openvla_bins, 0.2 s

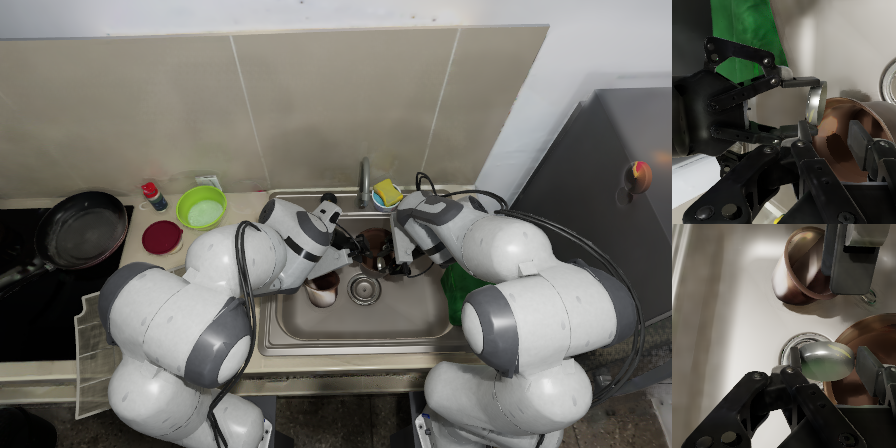R 134 111 1187, -57 44 70, -7 -87 49, 48. L 78 91 1149, 69 35 64, -72 37 58, 34. Camera 1208, -1 -50 -87

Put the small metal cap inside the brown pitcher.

128 128 128 129 128 128 25 128 128 128 128 128 128 99
